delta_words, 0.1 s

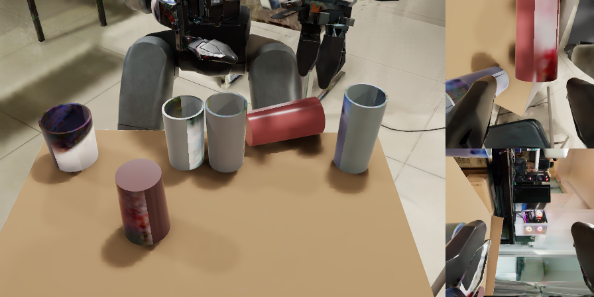R 5 272 541, 72 -2 -69, -2 -100 0, 71. L 123 352 570, -16 91 -38, -23 34 91, 62. Camera 374, 0 66 76, 100 1 0

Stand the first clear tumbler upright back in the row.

R left 6 down 2 away 1 tipaway 0 open 1 L up 1 away 2 tipaway 1 ccw 2 tipright 4 open 1
